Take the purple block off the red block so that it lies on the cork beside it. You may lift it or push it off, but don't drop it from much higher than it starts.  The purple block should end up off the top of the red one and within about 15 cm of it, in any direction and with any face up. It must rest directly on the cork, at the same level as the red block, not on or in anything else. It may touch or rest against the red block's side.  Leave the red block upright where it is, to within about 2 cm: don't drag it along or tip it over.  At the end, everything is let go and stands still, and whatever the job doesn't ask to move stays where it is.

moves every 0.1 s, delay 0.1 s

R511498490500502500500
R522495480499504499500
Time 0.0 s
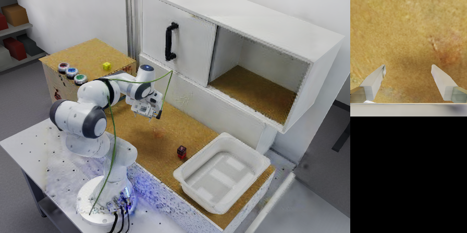C541 R473781566493600505595508469080e425690459

R522495480499503499500
R527494472499503499500
R529493467499503499500
R533492463498504498500
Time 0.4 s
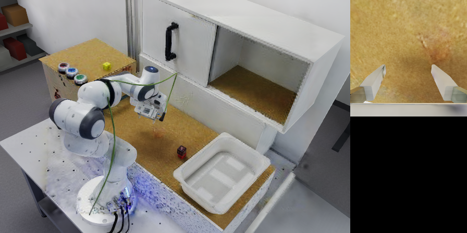C541 R480781562494600505593508464080e423691460

R535492460498504498500
R535492459498504498500
R535493459498504498500
R535493459498504498500
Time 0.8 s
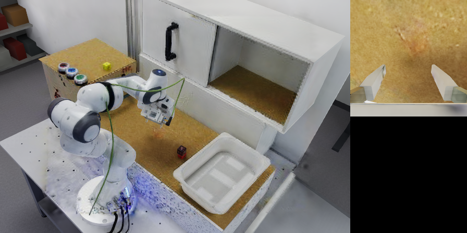C541 R491779553495600504591506459080e420692459

R535494460498504498500
R534494461498504498500
R535494461498504499500
R536493461498504499500
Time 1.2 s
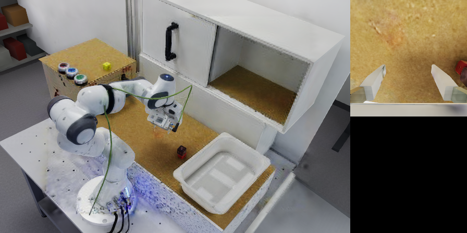C541 R501779543497600503588504453080e418692460

R537493462498504499500
R538494462498504499500
R537496465497504499500
R535497468497504499500
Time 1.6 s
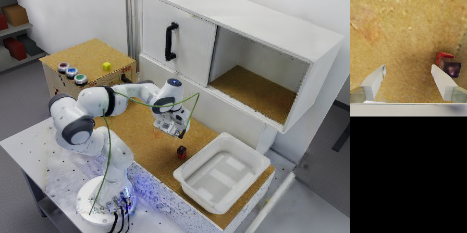C541 R510778533499600503586503449080e417692461

R531498475497503499500
R527499479498502499500
R525500483
R523500485498501499500
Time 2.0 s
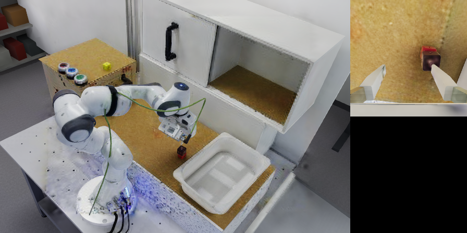C541 R519778525499600502583502444080e418690464

R520500487
R518499489
R517499490
R516499490499500498500
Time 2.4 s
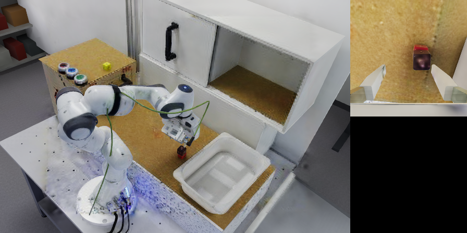C541 R522779522498600501582502442080e420689466

R516499490
R515499490
R513499492
R511499494
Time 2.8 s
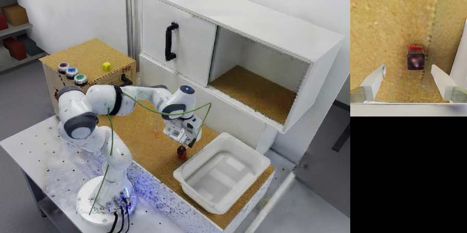C541 R524779520499600501581502442080e421688466

R509498495
R508498496
R508498496
R508498496
R508498496
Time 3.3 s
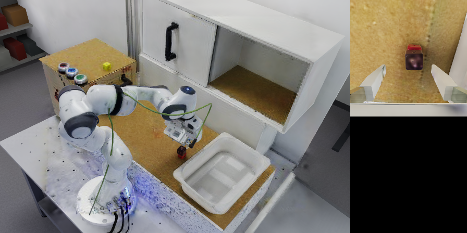C541 R525779520499600501581502441080e422688467

R507498497
R505499498
R502500499
R501500500
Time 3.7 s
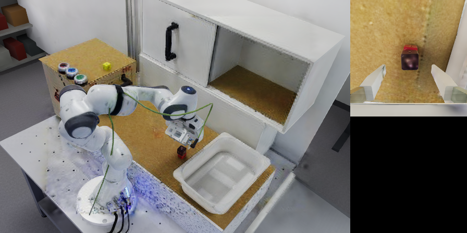C541 R527779519500600500582500442080e422688467

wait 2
R500511500
R501523499
R500534499
R498538499
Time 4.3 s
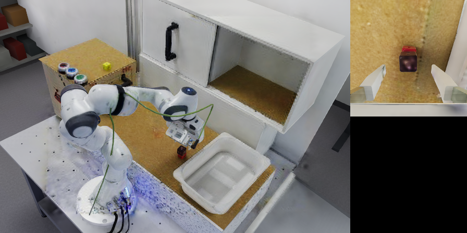C541 R528781518500600500582500442080e423687468

R496532500
R496525500
R496520500
R497513500500500499460
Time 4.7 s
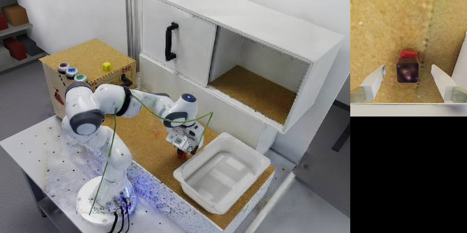C541 R528790519500600500582500443080e427686470

R497509499500500499460
R497505499500501500460
R496503499501501500460
R496503499501501500465
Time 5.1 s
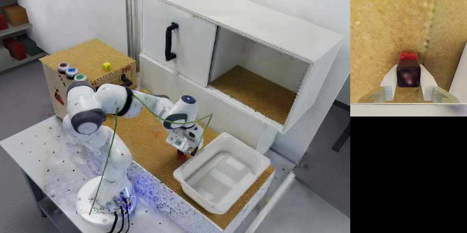C541 R528792519500600499582500443035e428685470

R496503499501501500465
R496503499501501500465
R496492502
R496481505
R496481505
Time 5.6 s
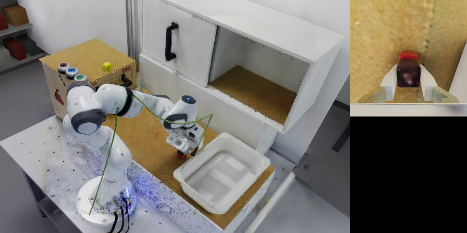C541 R528792519500600499582500443035e428685470

R495483504
R492487504
R491491504
R490493504
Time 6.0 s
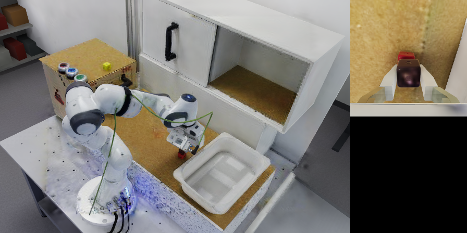C541 R529789519502600500582499443035e427686470

R490493504
R490493504
R490493504
R490493504
R491493504
R492493504
R494495504
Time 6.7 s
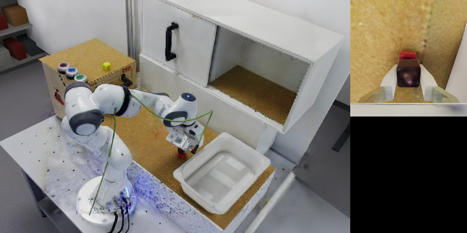C541 R528788519501600500582499443035e426686469

R495497504
R496498504
R496499504
R496499504
R496499504
R496499504
R496499504
R497498504
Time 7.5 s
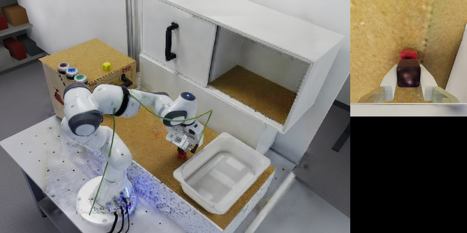C541 R528787519501600500582499443035e425686469

R498498503
R499499502
hold
hold
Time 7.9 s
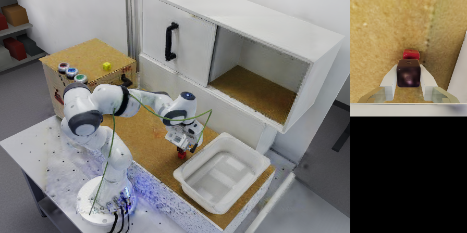C541 R527787520500600500582500442035e425686469

hold
R500499513
R500499525
R500502538
R501507545
R504519541
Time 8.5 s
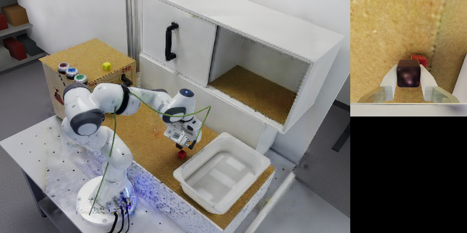C541 R526786525500600501582501442035e426686469

R507530535
R510539522
R510542513
R509538506
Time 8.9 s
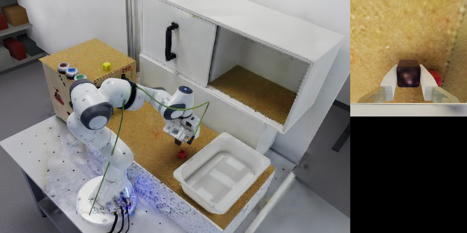C541 R525792536499600500582501443035e433683474

R507532503
R506521502500500499517
R505514501501500498517
R505509501501500498515
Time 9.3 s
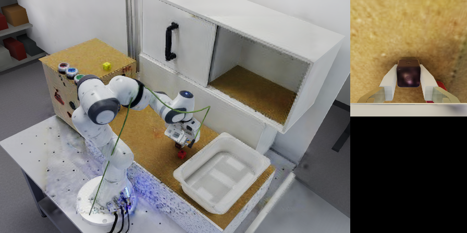C541 R525799537498600499582501442043e438682479

R504507501
R504507500
R504507500
R504507500
R504495500501500498528
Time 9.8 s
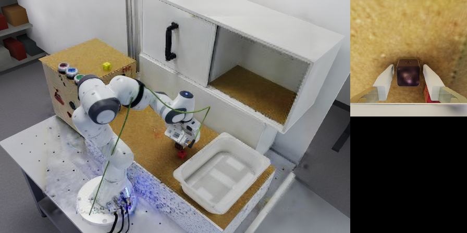C541 R526799537499600499582500442051e439682479

R504482500501500498528
R503464500501500498516
R502448499
R500443498
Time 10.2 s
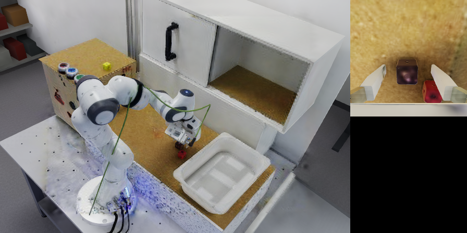C541 R527795538500600500582500443079e437682477

R499444497
R497462497
R497480497
R497493498
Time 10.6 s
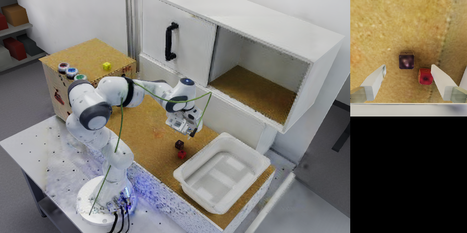C541 R527780538502600500582499443079e431684473

R498500498
R498501499
R498501499
R498501499
R499501498
R499501498
hold
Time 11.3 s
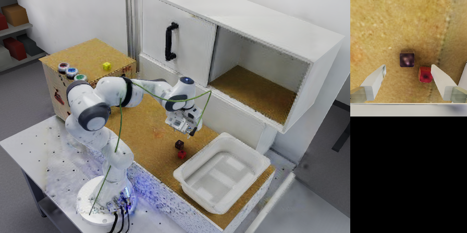C541 R527779537501600500582499443079e430684472

hold
hold
hold
hold
hold
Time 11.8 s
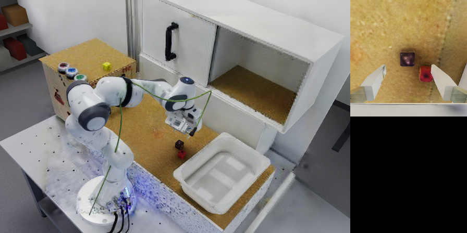C541 R526779537501600500582499443079e430684472

hold
hold
hold
hold
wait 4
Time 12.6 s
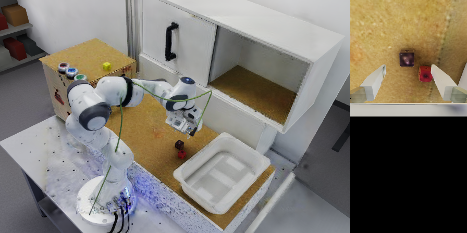C541 R527779537501600500582499442079e431684472

hold
hold
hold
hold
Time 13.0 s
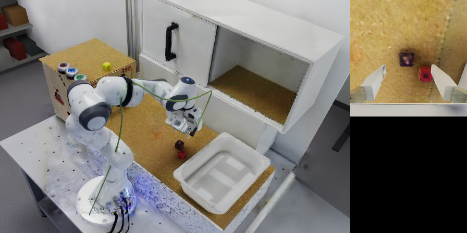C541 R527779537500600500582499442079e431684472

done
